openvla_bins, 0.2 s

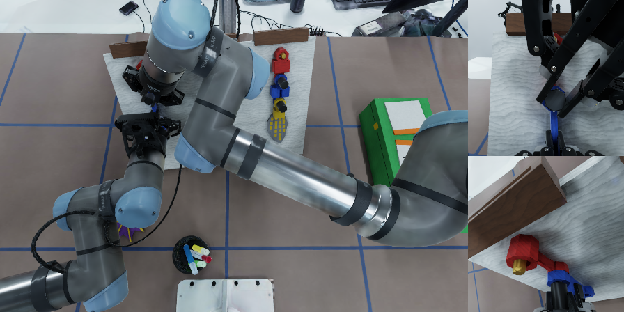R -207 -140 631, -45 17 88, 85 38 36, 21. L -209 -108 685, -12 -67 73, 99 -12 6, 8. Camera 797, 2 -35 -94

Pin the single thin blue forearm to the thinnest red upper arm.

128 128 128 128 128 128 15 128 128 128 128 128 128 0
